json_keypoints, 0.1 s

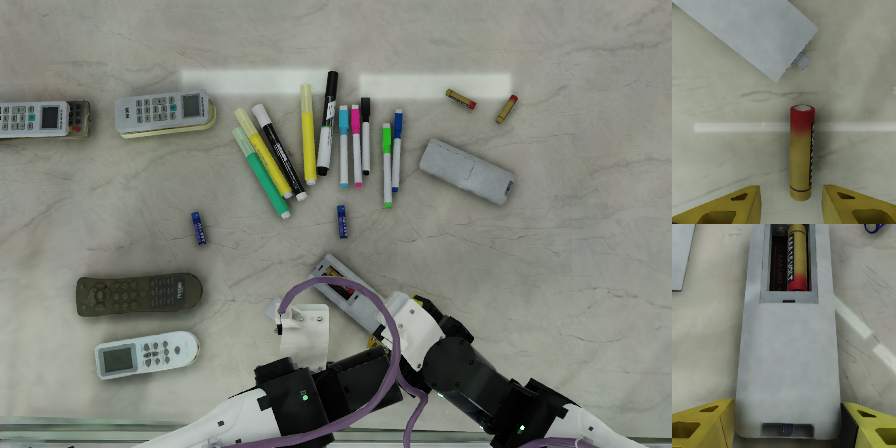R 186 -59 14, 48 57 -67, 77 -64 1, 44. L 117 47 25, 11 2 -99, 0 -100 -2, 26. Camera 151 -1 847, 20 1 -98, 0 -100 -1
{"right": {"points": [128.2, -127.2, 93.8, 161.5, -38.3, 13.8, 210.7, -79.5, 14.2]}, "left": {"points": [104.2, 44.7, 143.9, 117.1, 24.0, 24.2, 116.9, 69.8, 25.0]}}

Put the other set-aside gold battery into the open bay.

{"right": {"points": [128.1, -127.1, 93.6, 165.3, -41.5, 13.6, 206.6, -76.1, 13.9]}, "left": {"points": [104.5, 43.4, 132.4, 118.0, 21.0, 13.0, 118.1, 67.0, 13.3]}}
